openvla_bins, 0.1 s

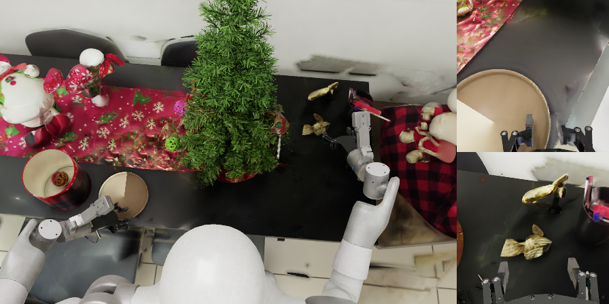R 346 -58 1256, -17 -54 83, 98 -17 9, 71. L -326 200 1261, 65 -11 75, 50 80 -32, 27. Camera 1299, 2 -37 -93

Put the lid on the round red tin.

128 128 128 128 128 128 255 130 129 131 128 129 128 100
